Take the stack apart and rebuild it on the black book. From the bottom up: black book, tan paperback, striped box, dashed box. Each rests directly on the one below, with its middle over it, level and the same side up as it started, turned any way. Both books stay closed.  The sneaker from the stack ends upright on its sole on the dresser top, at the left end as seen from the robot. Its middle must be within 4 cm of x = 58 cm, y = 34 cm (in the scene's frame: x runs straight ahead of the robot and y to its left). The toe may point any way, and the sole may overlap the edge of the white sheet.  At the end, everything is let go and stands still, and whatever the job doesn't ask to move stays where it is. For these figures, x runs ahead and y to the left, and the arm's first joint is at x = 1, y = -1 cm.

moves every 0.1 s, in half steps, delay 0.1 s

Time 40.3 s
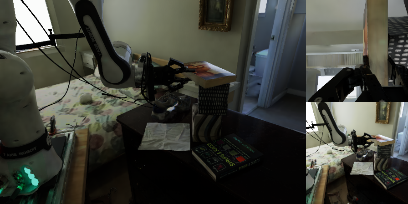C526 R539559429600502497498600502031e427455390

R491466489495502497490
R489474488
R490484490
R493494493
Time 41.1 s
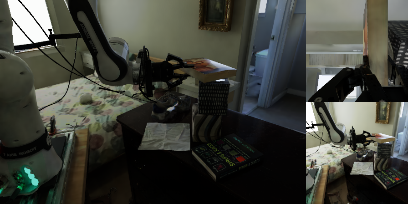C526 R537554427600500497500600500031e424453386

R503504502
R503504502
R503504502
R503504502
R502504504
R504502505
R504502505
R504502505
R504502505
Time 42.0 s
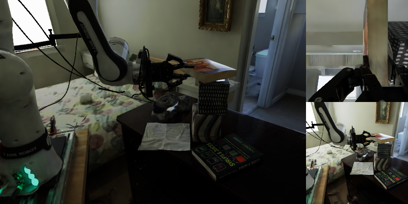C526 R537555427600500497500600500031e424453386

R502502504
hold
hold
hold
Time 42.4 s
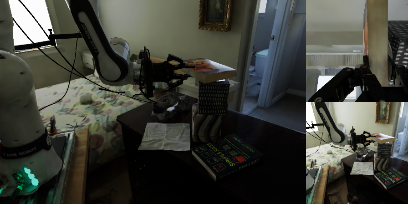C526 R538555428600500497500600500031e425453387

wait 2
R501490477500504500490
R505482455500508500490
R508478425499514502490
R511474403499516504490
R509472392498518506490
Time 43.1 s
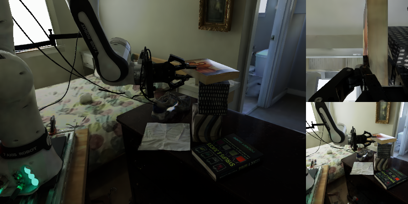C526 R540554422600500491500600500031e425453385

R502478387499518509490
R498484387496518512490
R495490387498518513490
R492492417498512511490
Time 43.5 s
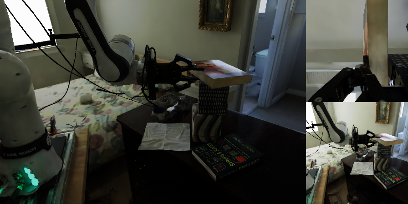C526 R543552406598503481497600500031e423452381

R492494419499512512490
R493494415498514513490
R497496403497516515490
R493494422499512512490
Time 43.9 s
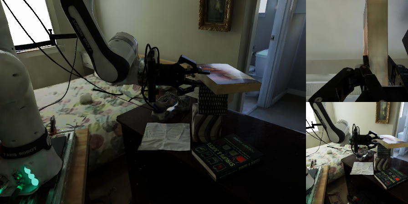C526 R544552395596506473494600500031e422451377

R494500421498512513490
R496508417499512516490
R500516408498514520490
R508540425499512526490
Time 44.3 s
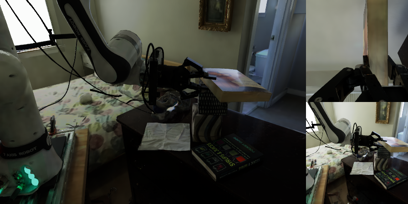C526 R545554383594511466489599500031e422450375

R515560447500508529490
R522574469500506532490
R528590488499502533490
R533602498498502535490
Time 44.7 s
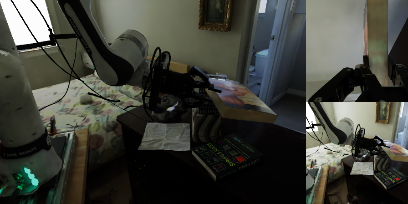C526 R547562377590523462476597502031e425451375

R535608505498500535490
R529582503497500525490
R528582502499498523490
R525586503499498523490
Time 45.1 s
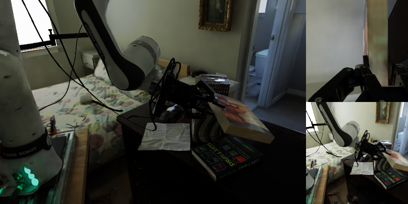C526 R550575378586534462464593501031e434455380

R522596503500498524490
R519574501499500519490
R515580503500500514490
R510586507499500512490
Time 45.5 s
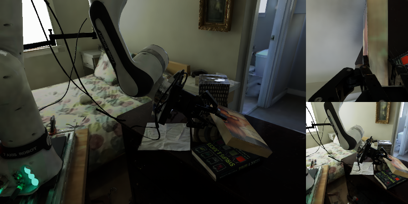C526 R552586379583540462457590500031e442460385

R508590510500500510490
R505578506504500508490
R506570502504500505490
R506558499
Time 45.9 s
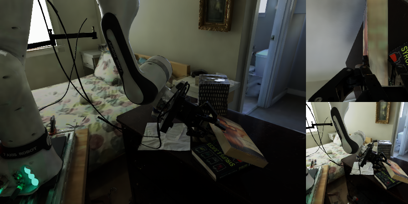C526 R553597381582543462453588499031e448465389

R507550497
R506542499
R505534496
R505524496
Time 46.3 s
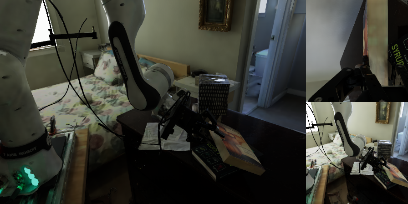C526 R553604382581544462452588499031e452469392

R505520493
R505518493
R503518492
R503520492
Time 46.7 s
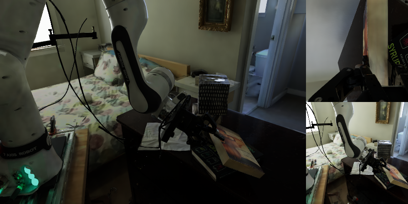C526 R553606382581544461452588500031e454471393

R502518494
R502514494
R502508494
R502506494
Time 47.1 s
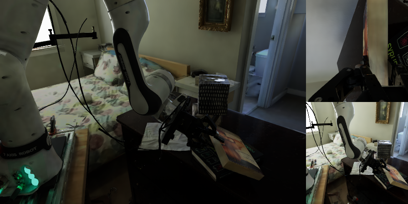C526 R553608382581543461453588500031e455472394

R500506493
R502506494
R499504494
R499504497
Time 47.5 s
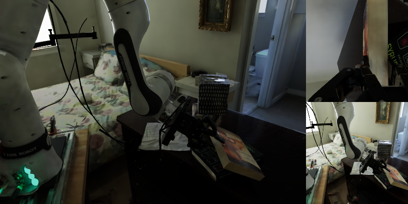C526 R554608381582543462453588500031e455473393

R498504499
R497504501
R496504502
R496504502
R496504502
R496504502
R496502502
R496502502
R496502502
R496502502
R496502502
R496502502
R497502501
R496502502
R497502501
R497502501
R497502501
R497502501
R497508501502500501514
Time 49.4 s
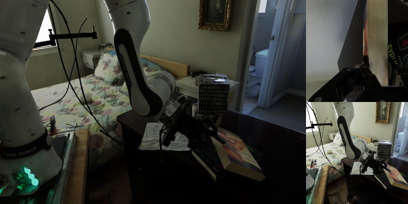C526 R554608381582543462453588500031e456473393

R497516501
R497522501500500500536
R501522498500500500530
R486508495499502497520
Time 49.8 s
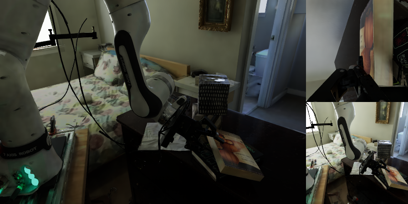C526 R551612382581546463451587500056e456474394

R472494495501502496511
R452472491499502494500
R438450488498502492500
R438402481500502493500
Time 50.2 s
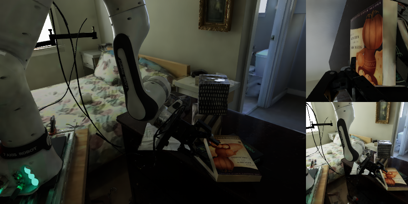C526 R546615382580547463450586501067e455472393

R442360475503500495500
R456330472510500507500
R469358474509498508500
R474356475515498517500
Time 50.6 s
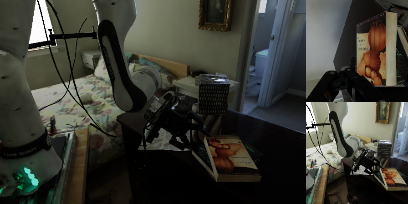C526 R539601381579550465448585504067e444463386

R477362474521496526500
R480358476525494534500
R483348476527496538500
R484356481527496535500
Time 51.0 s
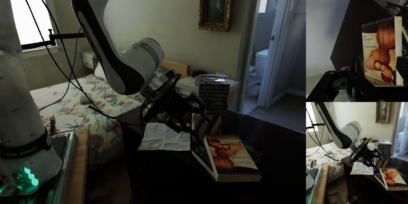C526 R536585379570566474434574512067e429453374

R491382489522494525500
R491404499520494521500
R490430500516494519500
R491438506515496520500
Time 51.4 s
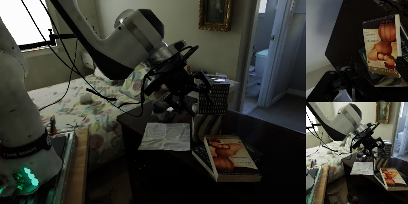C526 R536570379561578483425563518067e416449365

R492442504516494519500
R496440517517494521500
R494448520516494519500
R495444538521492526500
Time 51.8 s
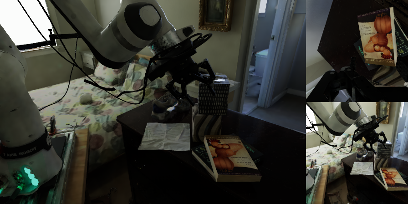C526 R537563382553584491418553522067e412449362

R496454558521492529494
R505458577524492531494
R514462585523492530500
R522474588520492528500
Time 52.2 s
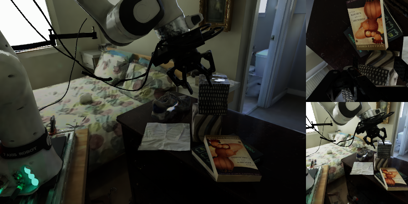C526 R536558393541591503411539525060e411449360

R527484587516494526500
R535494587515494525500
R534498563509496518500
R538500565510496517493
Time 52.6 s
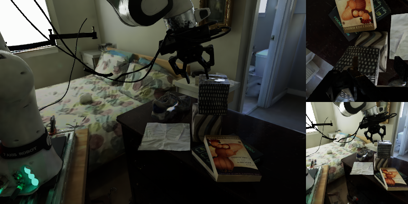C526 R537557406530595512407526526060e415449364

R539500571512496518493
R540498583514494522495
R537494567510494517500
R539494566511494515500
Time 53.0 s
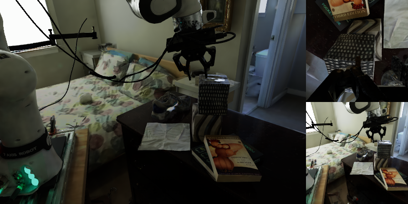C526 R540558417521596518405516526053e421450372

R536494564511494515500
R533494564511494515500
R533492562511494512500
R529492557509496511500
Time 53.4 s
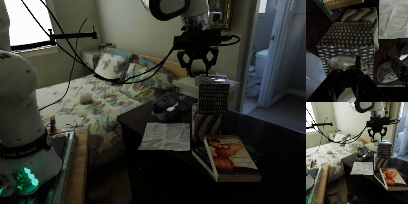C526 R542559425514597522404508526054e426452379

R524490539509496508500
R523490533508496506495
R521488529508496506495
R520486528508496506500
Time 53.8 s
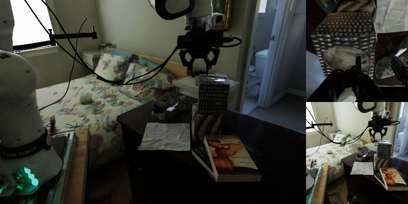C526 R544560429511597524403505525048e429454383

R520486528508496506500
R520486528508496506500
R521486526508496506500
R518488522508496506500
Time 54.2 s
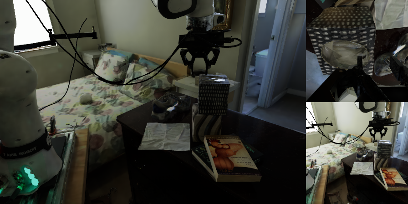C526 R544560433509596525403502525048e431455385

R517488517508496503500
R516486511508496503500
R515486510508496503500
R513484509506496502500
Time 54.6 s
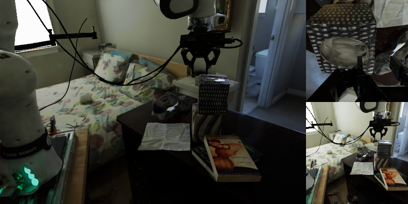C526 R545560434508596525403501525048e432455386

R513484509507496500500
R513486506504496501500
R509492504
R505498503
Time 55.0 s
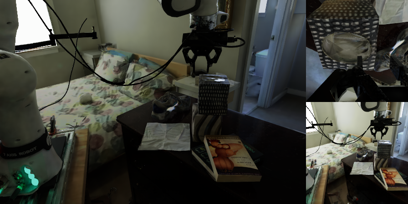C526 R546558435507596528403500524048e433456386

hold
hold
hold
hold
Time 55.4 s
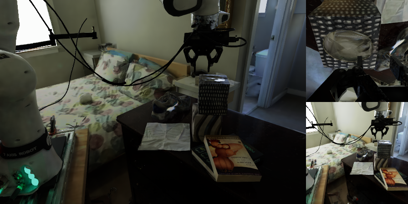C526 R547559435506596528403500523048e433456387

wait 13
R498516499
R497534501501498498500
R497554501
R499570502
R502570501
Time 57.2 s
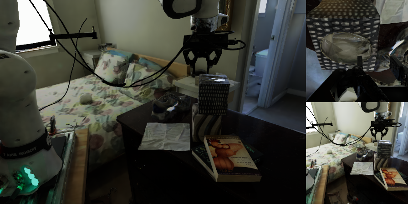C526 R546562435506596529403499523048e434457388

R503564499
R506554499
R506546499
R506534499
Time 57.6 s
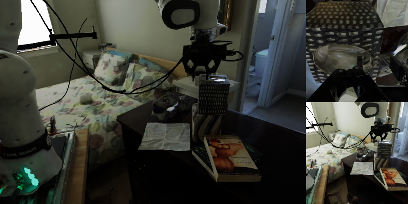C526 R546569435506596528403499523048e436458390

R504526501
R504520501501498498460
R504516501501498498460
R503516499499498497460
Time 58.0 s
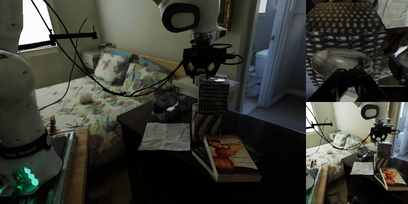C526 R546571435506596529403499523036e437459390

R503516499499498497465
R503514499499500497475
R502510501500500500485
R501508498500500500490
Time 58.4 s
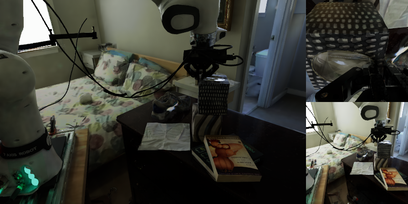C526 R546572435506596529402500522010e437459391

R501508498500500500490
R501492498500500500490
R501476498
R501462498
R501448498
R499450497
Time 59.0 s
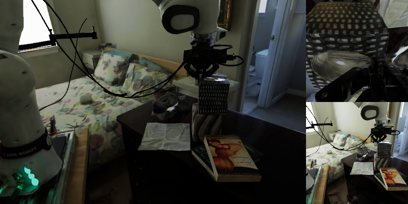C526 R546571436507595530402500522010e437459390

R498456496
R493466493
R491472492495500504491
R491476492495500504491
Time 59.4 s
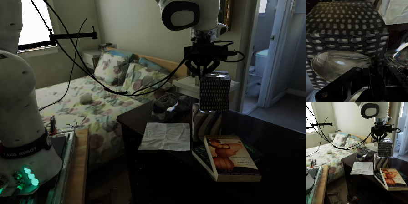C526 R547568436508595531402501522010e436458389

R491476492495500504491
R495478494
R496482495
R498490496
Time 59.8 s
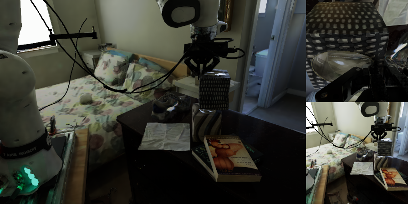C526 R546565435507595529402500522010e435457388

hold
R499504502
R501506503
R501506503
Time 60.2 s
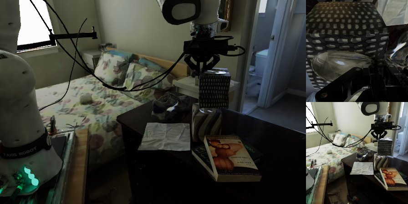C526 R546564435506596529402500522010e435457388

R501506503
R501506503
R502506501
R502506501
R503506499
R503504499
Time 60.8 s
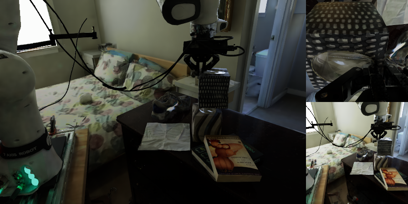C526 R546565435506596529402500522010e435457388

R503502499
hold
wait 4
R519500518500510500491
R534500538502518501491
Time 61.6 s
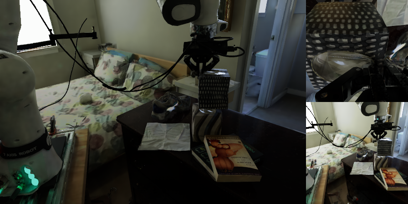C526 R546565435506596528403500523010e435458389

R554502559502526501491
R567504575502530501491
R573508584502532501491
R578510588503534502491
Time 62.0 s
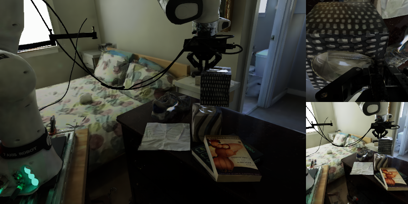C526 R552564443510596527407500536010e438461394

R580512589505534503491
R581510587505534503491
R561510566505526503491
R558508567505526503491
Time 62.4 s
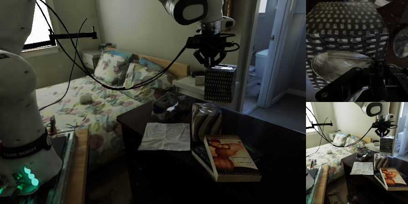C526 R562565454515596525414500551010e444468402

R559508570505528506491
R565504579507530507491
R552506562507522507491
R554524562505524506491
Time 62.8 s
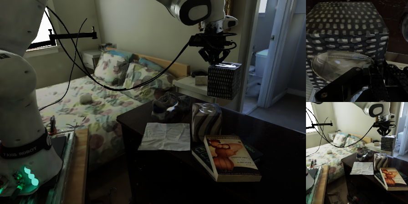C526 R570565463518595524422500562010e448475408

R557538559504528508491
R561548559506530509491
R549570546504524508491
R537588528505518506491
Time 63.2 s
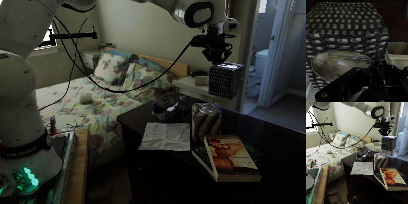C526 R576570471521595522431499572010e453484413

R524602514505514506491
R522576508507510505491
R518574505508510503491
R515574506508510503491
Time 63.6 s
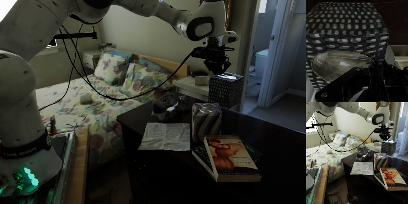C526 R577583473520596519434499575010e457492416

R514578505509510504491
R512568504508510503491
R513562502509508501491
R512554504509506501491
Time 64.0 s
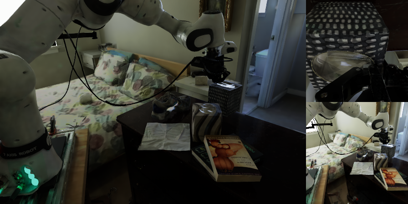C526 R577594473521596518437499578010e458496418

R512546504511506502491
R511540502509506504491
R511534502508506503491
R512524504508504503491
